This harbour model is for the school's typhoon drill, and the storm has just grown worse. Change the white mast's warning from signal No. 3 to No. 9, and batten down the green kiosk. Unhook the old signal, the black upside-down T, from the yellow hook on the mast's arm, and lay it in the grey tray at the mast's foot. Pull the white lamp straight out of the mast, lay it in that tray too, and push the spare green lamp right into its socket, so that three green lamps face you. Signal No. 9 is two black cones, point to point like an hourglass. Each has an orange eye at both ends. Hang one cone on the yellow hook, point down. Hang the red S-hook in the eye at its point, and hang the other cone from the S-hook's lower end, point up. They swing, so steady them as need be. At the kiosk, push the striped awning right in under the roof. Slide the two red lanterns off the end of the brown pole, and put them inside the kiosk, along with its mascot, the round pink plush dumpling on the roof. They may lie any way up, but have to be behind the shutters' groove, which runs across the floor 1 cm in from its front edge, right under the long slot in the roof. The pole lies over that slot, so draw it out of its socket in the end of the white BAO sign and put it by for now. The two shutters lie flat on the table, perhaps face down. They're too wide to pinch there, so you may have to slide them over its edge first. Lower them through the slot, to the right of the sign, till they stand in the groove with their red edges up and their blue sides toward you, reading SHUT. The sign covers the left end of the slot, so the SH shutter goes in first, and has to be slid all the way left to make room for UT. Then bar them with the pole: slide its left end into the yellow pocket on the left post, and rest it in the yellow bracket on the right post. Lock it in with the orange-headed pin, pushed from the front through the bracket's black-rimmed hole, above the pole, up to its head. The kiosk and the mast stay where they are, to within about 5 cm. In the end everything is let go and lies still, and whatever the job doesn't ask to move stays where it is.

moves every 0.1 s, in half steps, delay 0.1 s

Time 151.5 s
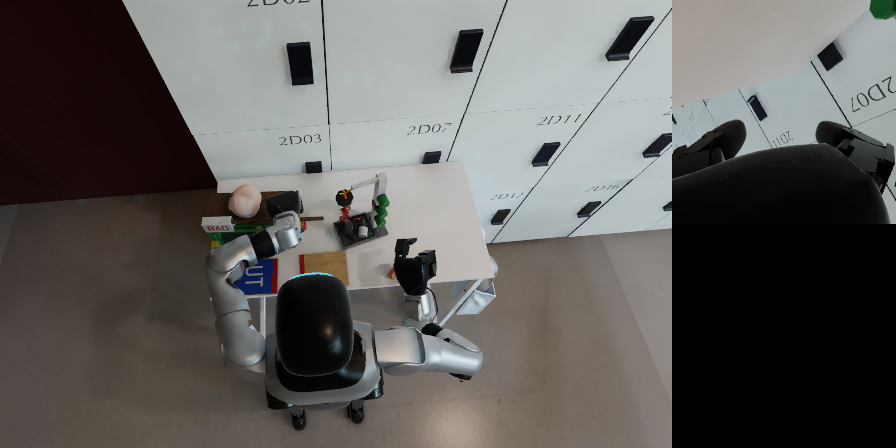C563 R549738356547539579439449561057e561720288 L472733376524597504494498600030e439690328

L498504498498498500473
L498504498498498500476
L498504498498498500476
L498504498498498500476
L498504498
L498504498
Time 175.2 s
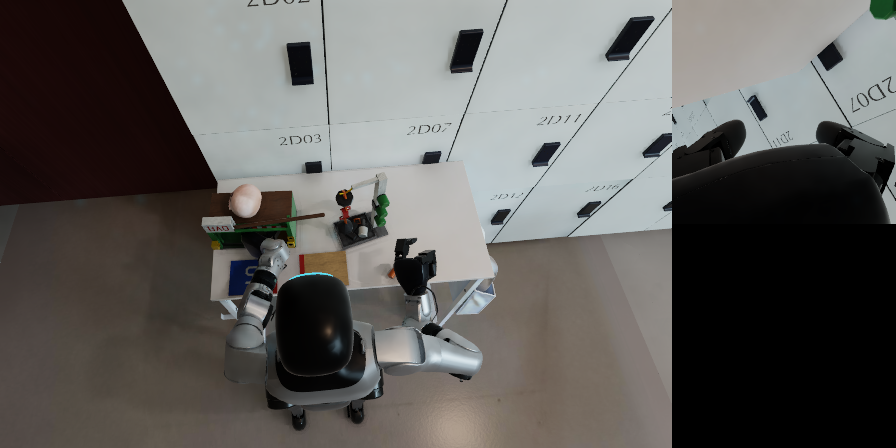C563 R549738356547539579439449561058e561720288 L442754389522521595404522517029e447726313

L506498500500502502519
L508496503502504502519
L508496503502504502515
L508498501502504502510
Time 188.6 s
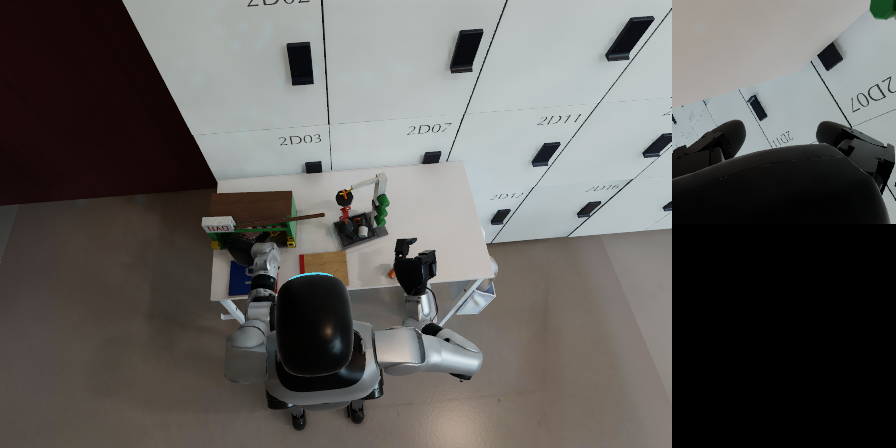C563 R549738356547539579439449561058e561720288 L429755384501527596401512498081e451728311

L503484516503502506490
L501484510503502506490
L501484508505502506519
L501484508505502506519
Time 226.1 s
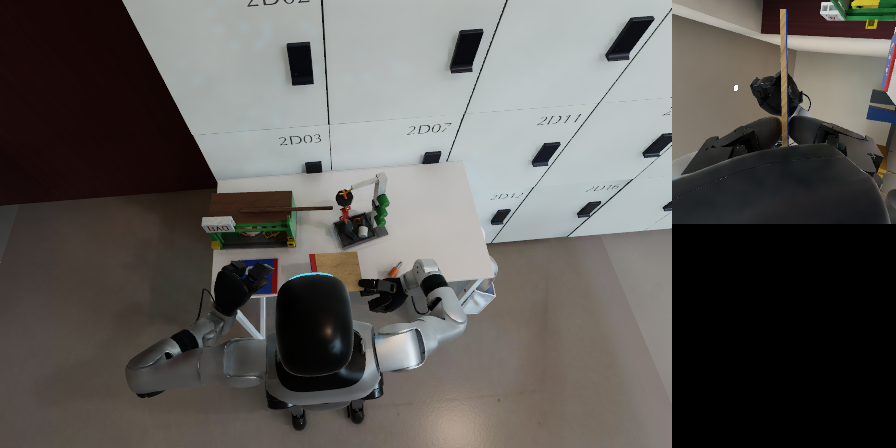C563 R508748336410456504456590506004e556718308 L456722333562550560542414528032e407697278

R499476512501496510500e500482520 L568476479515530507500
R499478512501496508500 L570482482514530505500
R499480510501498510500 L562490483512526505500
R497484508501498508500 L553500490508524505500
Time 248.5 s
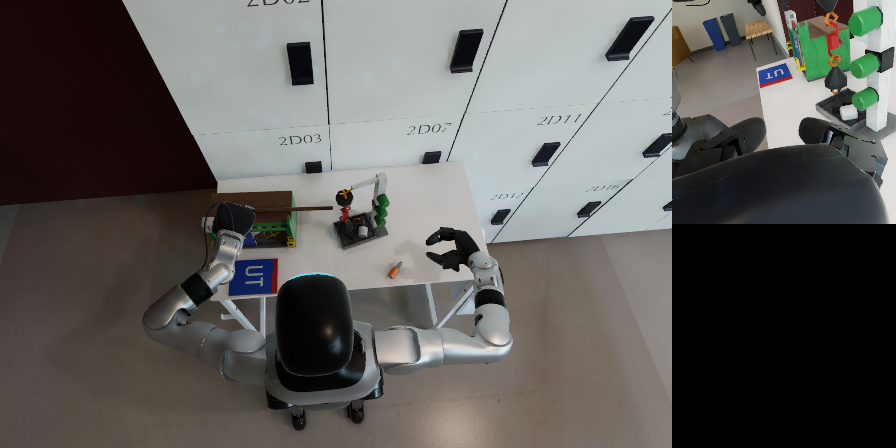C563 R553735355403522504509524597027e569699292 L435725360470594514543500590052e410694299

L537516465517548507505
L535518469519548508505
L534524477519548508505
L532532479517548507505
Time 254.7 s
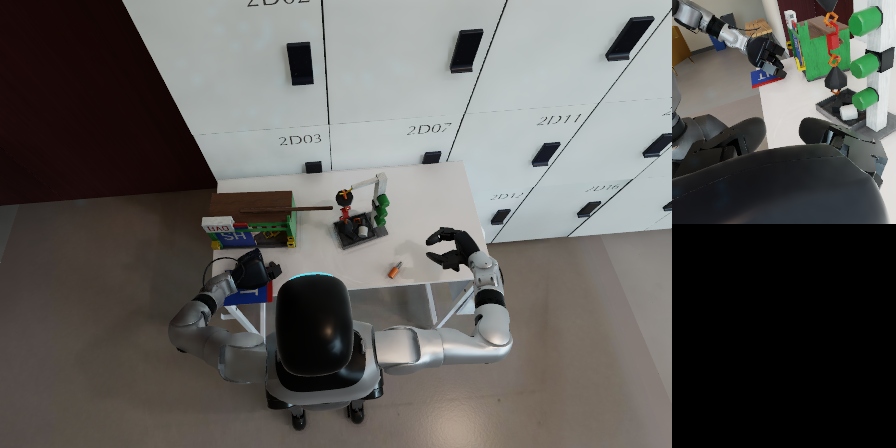C563 R553735355403522504509524597027e569699292 L440768356497578563600500504053e416712300

L493512487
L493512487
L493510487
L495510490
L497510492
L497508492
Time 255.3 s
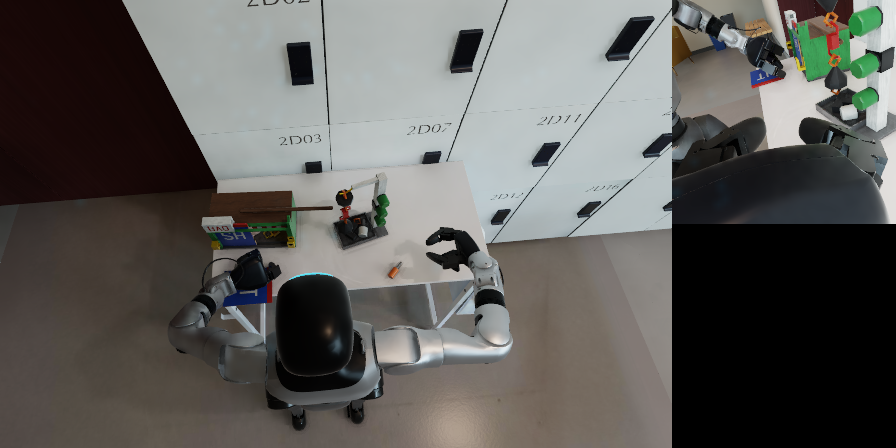C563 R553735355403522504509524597027e569699292 L440768355497578563600500505053e416712300

L499508492
L501506492
L498506494
L500506494
L498508494
L498508494
L498506494
L500506494
L502506494
L500506494
L502478498498500500476
L504452502498498500476
L501432510501484492484
L500418526509470483493
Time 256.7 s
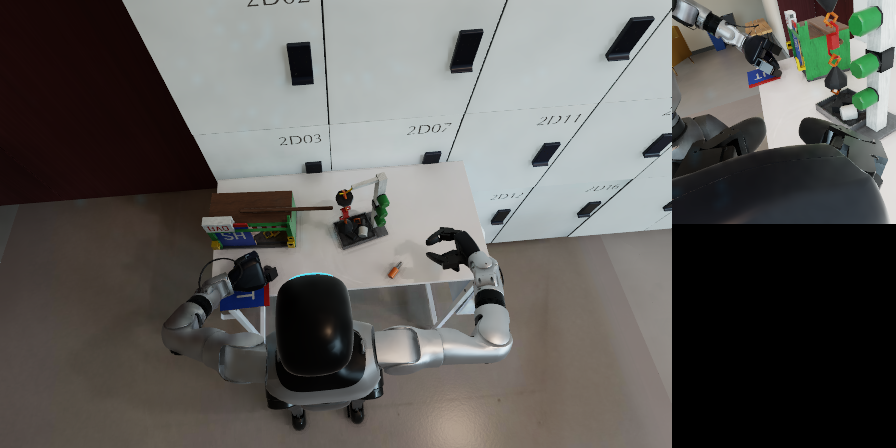C563 R553735355403522504509524597027e569699292 L437765352492582557600504508036e413708298

L495410534516460477500
L485412531516458477500
L477414530516456477500
L474416528514454479500
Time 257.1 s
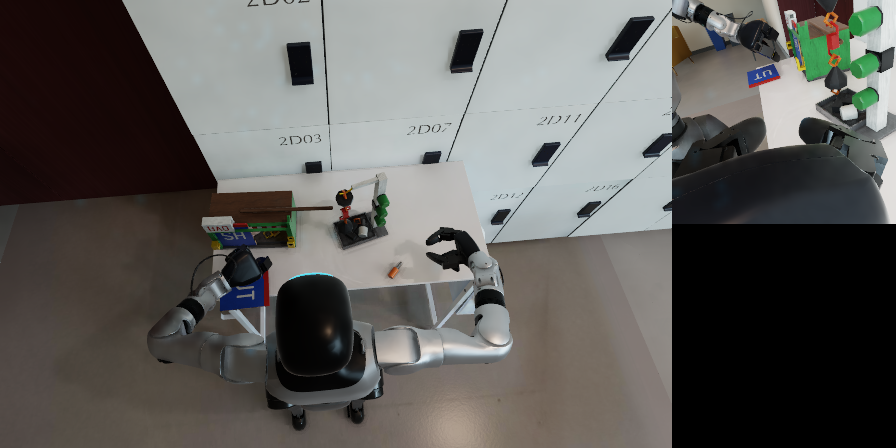C563 R553735355403522504509524597027e569699292 L434754354486582556594495532034e410703293

L468422521512454479500
L464426517512454479500
L461432513512454479500
L459436511512454479500
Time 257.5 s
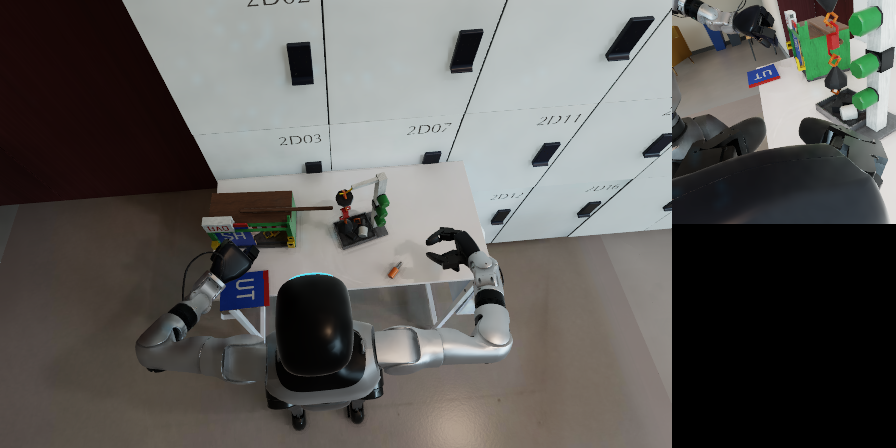C563 R553735355403522504509524597027e569699292 L427746354478584550581487557034e408698288

L457444505510454481500
L456448502508454481500
L456454496506454480500
L456458492506454480500
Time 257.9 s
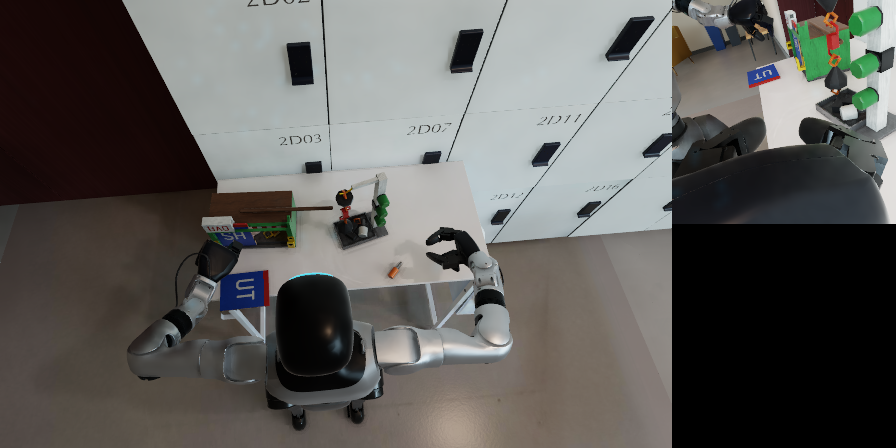C563 R553735355403522504509524597027e569699292 L419742351475587541560481577034e407693284

L457464488504454480500
L457468486504456480500
L459474483501456482500
L461478481501456482500
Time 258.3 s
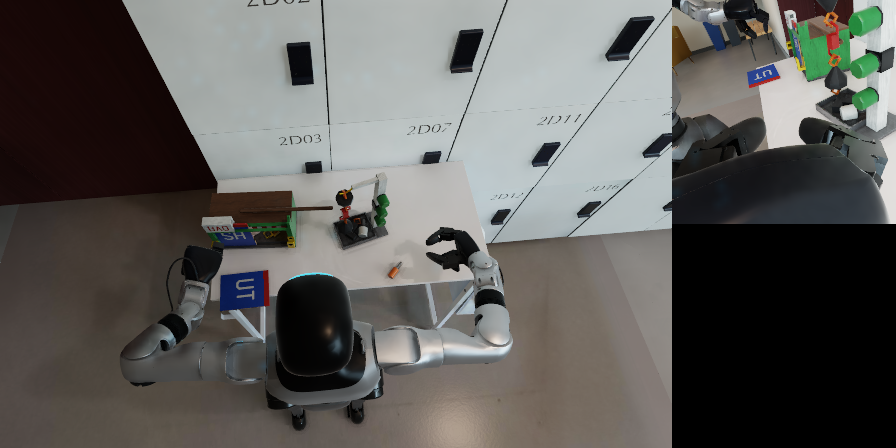C563 R553735355403522504509524597027e569699292 L412740345475592529535480592034e407688281

L466484477499456482500
L466488475499456482500
L468494471498458480500
L468496469498458480500
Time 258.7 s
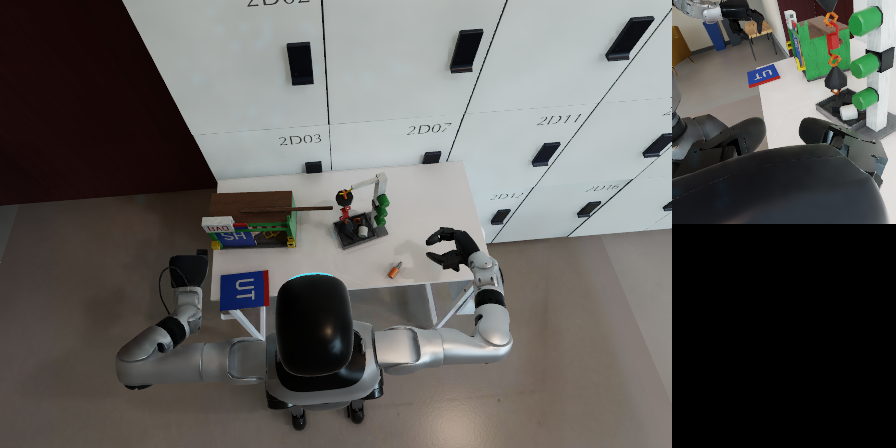C563 R553735355403522504509524597027e569699292 L407741339481597517508484598034e407684280

L473500468496460480500
L475504468495460482500
L477508466493460481500
L477510466492460479500
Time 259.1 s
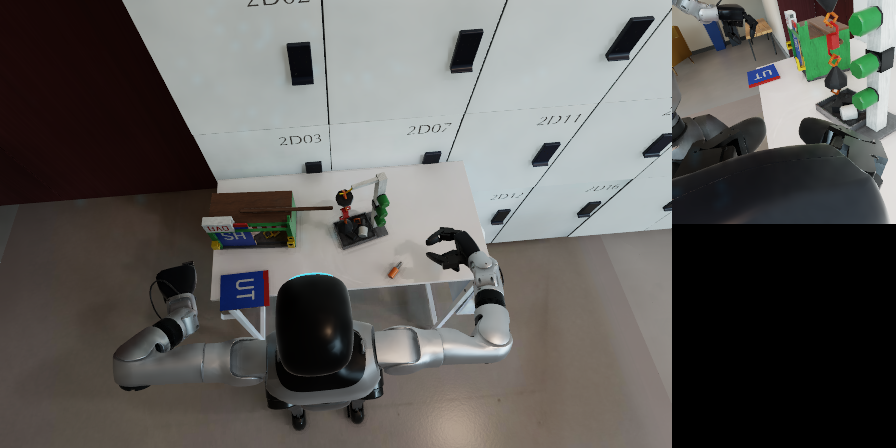C563 R553735355403522504509524597027e569699292 L403744331493600506482493598034e408681279

L479512464492460479500
L481514464492462477500
L481516464490462479500
L481518462490462479500
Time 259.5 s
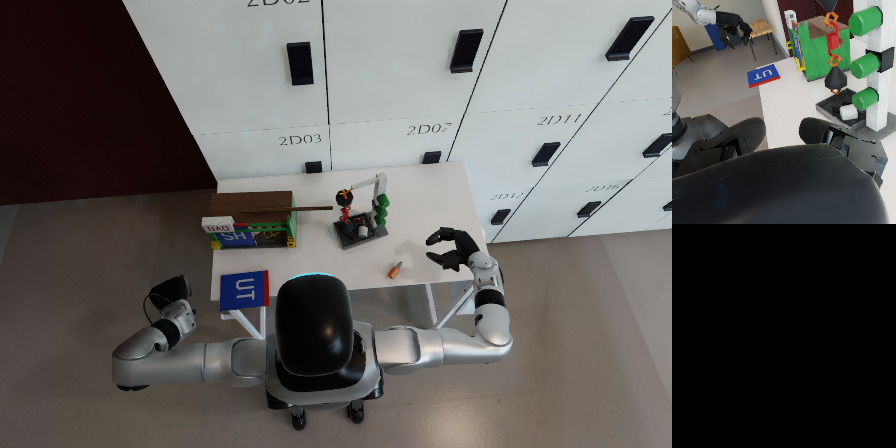C563 R553735355403522504509524597027e569699292 L401748323509600498461505592034e408679279

L483522460488462477500
L485522461486462477500
L487522463486464475500
L489522463486464475500
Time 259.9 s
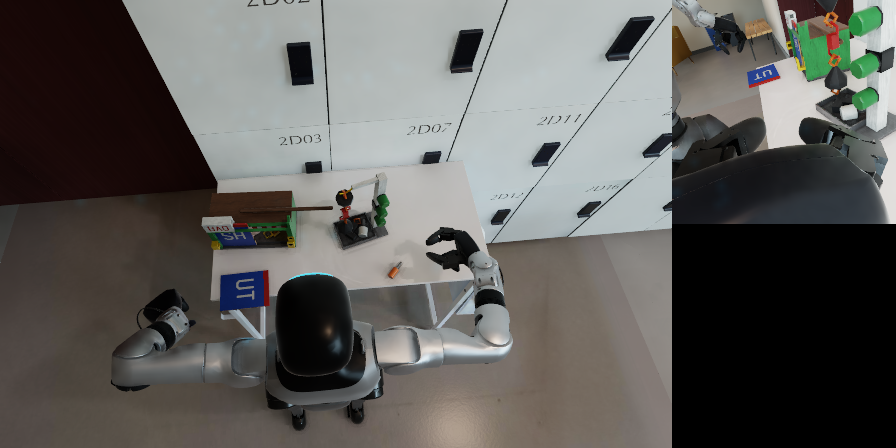C563 R553735355403522504509524597027e569699292 L400752316526596492445521580034e408679279

L495524465486464473500
L498526470486464473500
L500526470486464473500
L500524472484466473500
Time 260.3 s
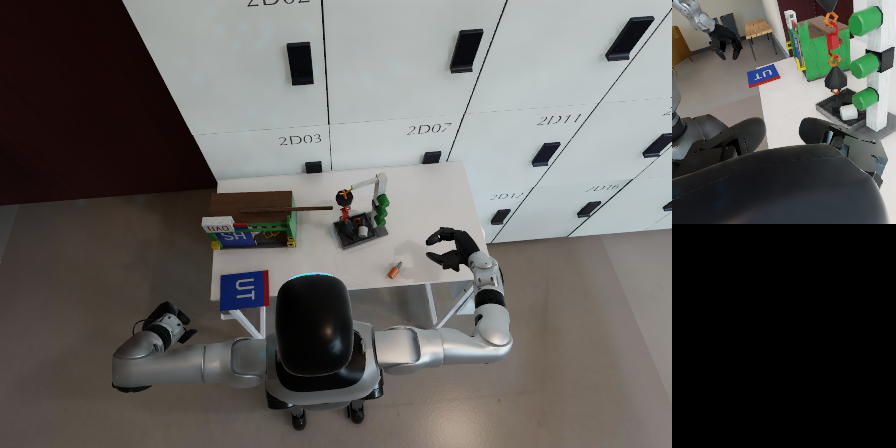C563 R553735355403522504509524597027e569699292 L401757310546588492436540566034e408681278

L506524476484466473500
L508524479484466473500
L511520483486466473500
L513520487486466471500
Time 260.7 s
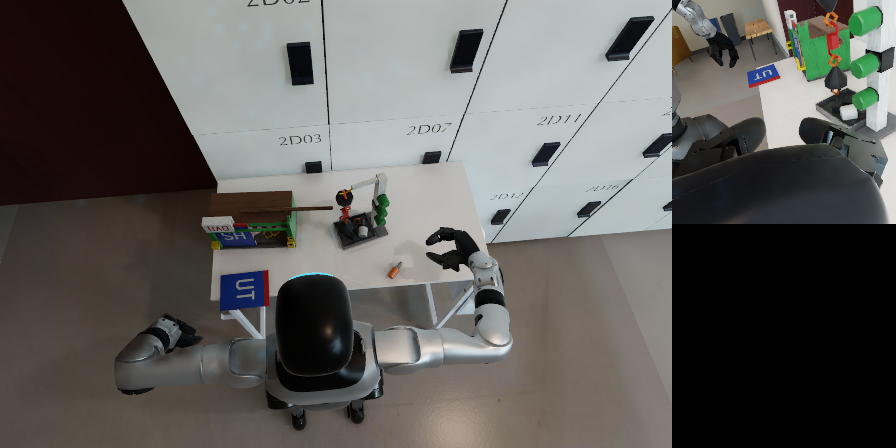C563 R553735355403522504509524597027e569699292 L403761307562578494435556551034e407685278

L519518492486466471500
L521518494486466471500e499522512
L522516498487466469500e499522514
L524518498487466469500
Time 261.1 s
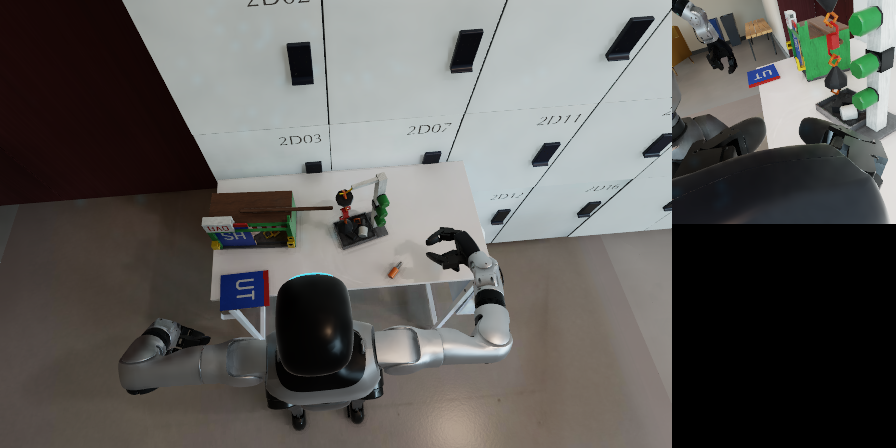C563 R553735355403522504509524597027e569699292 L408765307578562504441573534034e407691279

L529518494485466467500
L528514504487466469500
L529512512489466467500
L531510517489468467500
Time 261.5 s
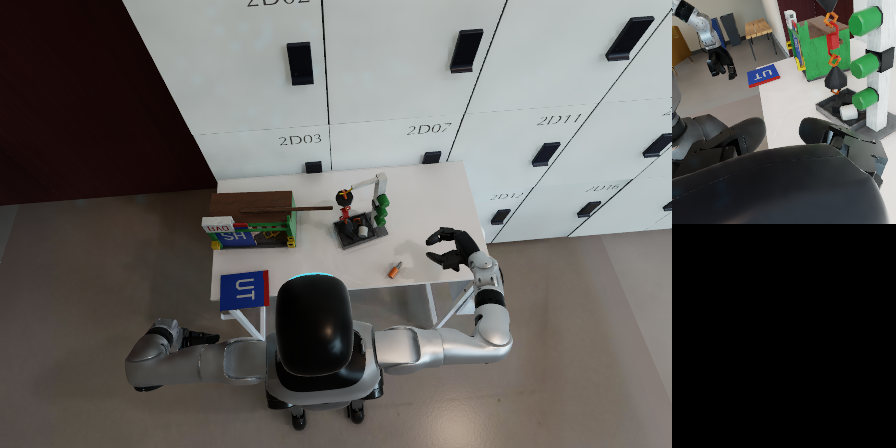C563 R553735355403522504509524597027e569699292 L415768307588544516453587518034e407696281

L532508523489468467500
L532506525489468467500
L532504529491466467500
L531502533493466467500
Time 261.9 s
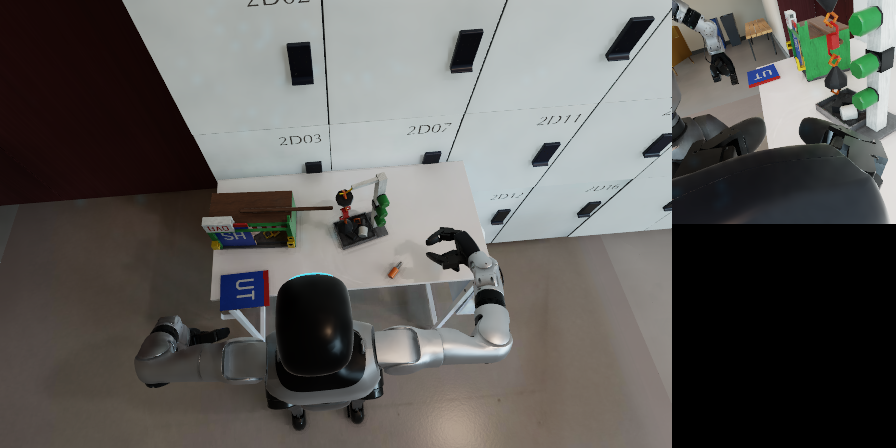C563 R553735355403522504509524597027e569699292 L421770312591526531471595506034e408703283

L529498536495468467500
L523496538496472472500
L517496532496476478500
L514496527495482482500
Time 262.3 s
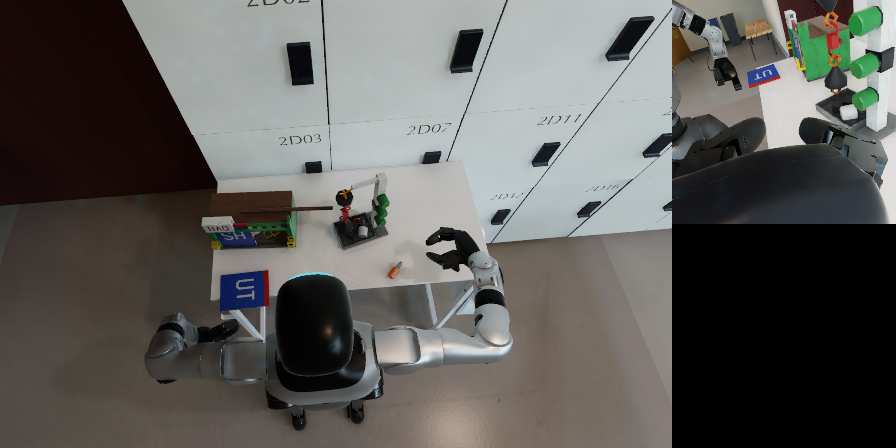C563 R553735355403522504509524597027e569699292 L426771317588511546487599501034e410708285

L512494525497486486500
L510494523497488488500
L510494519497488488500
L510494521499488488500
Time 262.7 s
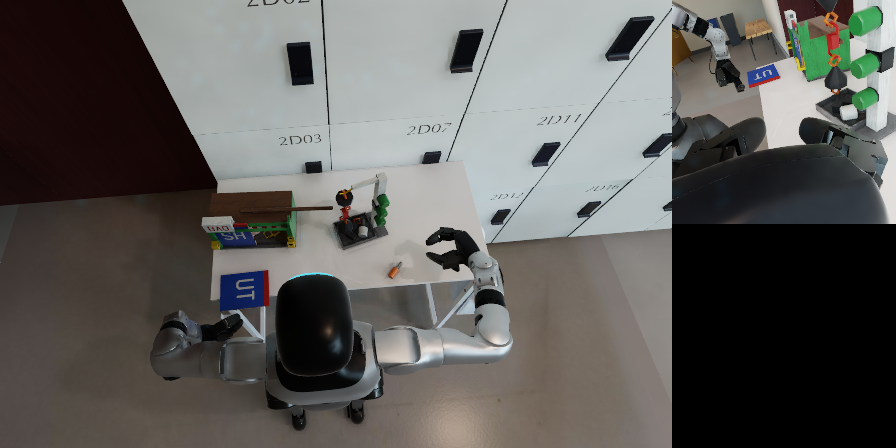C563 R553735355403522504509524597027e569699292 L427771320585505552495600499034e411710287

L510494521499488488500
L508494519499492490500
L507494515498496494500
L503494508
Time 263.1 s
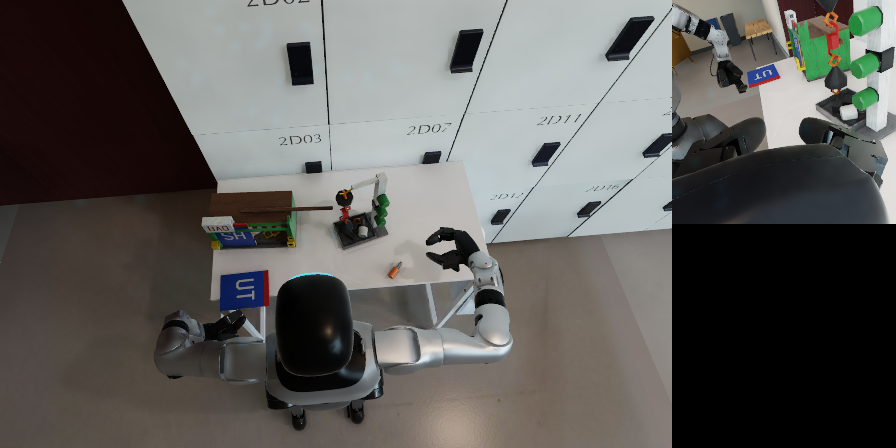C563 R553735355403522504509524597027e569699292 L428771322583501556499600499034e412711287

L504496504
L503496506
L503496506
L504496504
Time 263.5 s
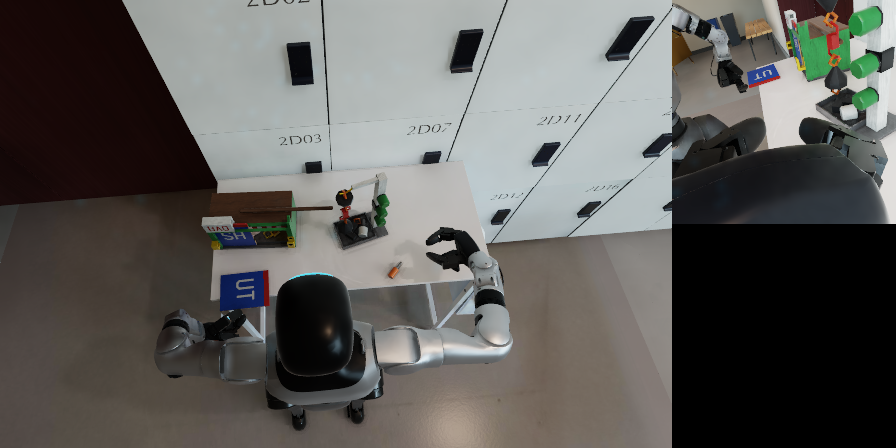C563 R553735355403522504509524597027e569699292 L428770322582501557500600498034e412712288

hold
hold
hold
hold
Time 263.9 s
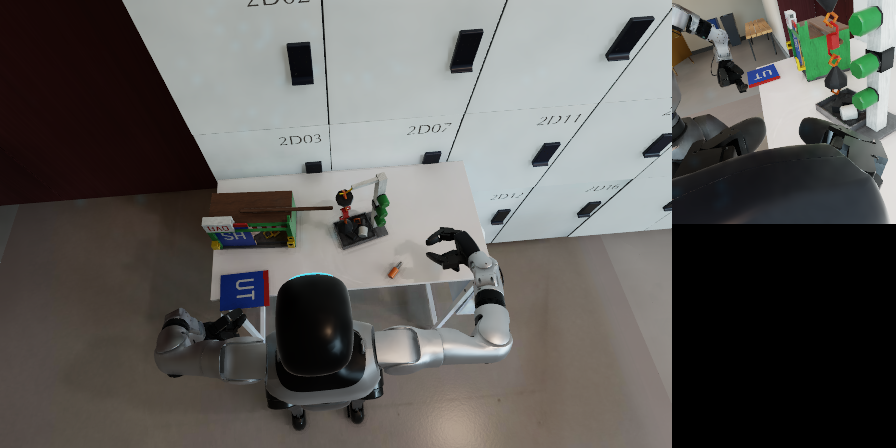C563 R553735355403522504509524597027e569699292 L429770323582501557500600498034e412712288

L501502512502498500500
L502502522502496500500
L502504522
L503504518
L503504514
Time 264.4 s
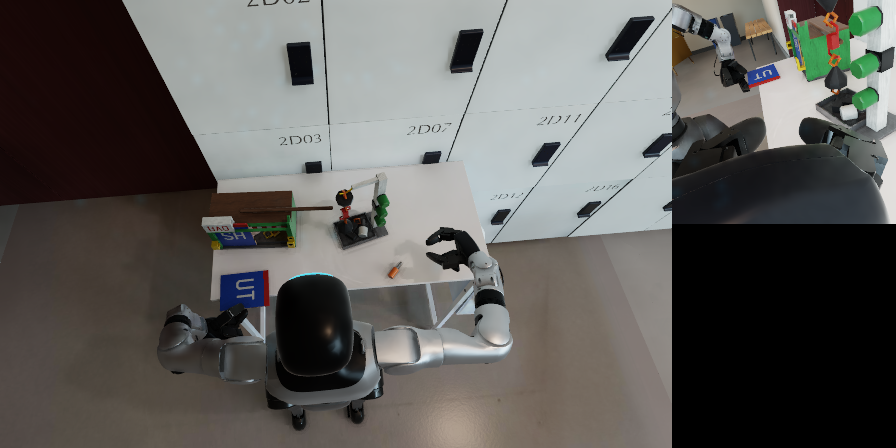C563 R553735355403522504509524597027e569699292 L429770327581500558501600500034e413713290

L503504510
L505504508
L507504509e506512500
L507504507e506512498
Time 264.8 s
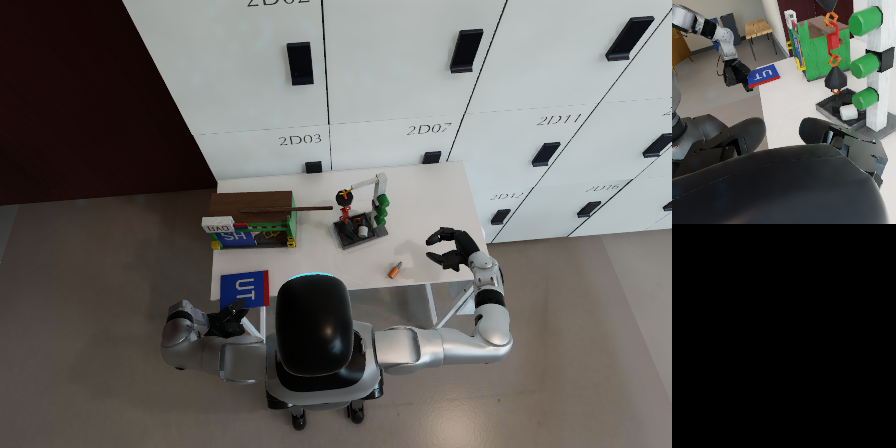C563 R553735355403522504509524597027e569699292 L430770329581499559501600499034e414714292

L500502504500500502469
L498502500498500504469
L500502498498500502480
L500502496498500502495
